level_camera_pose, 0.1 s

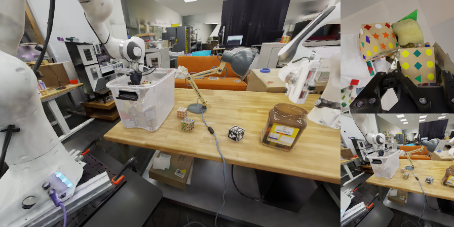R -249 319 796, -19 96 -20, -74 -1 67, 56. Camera 476, -3 49 87, 100 6 0
R438580449481596480426499567056

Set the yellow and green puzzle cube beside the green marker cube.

R439576448481596480426500567016
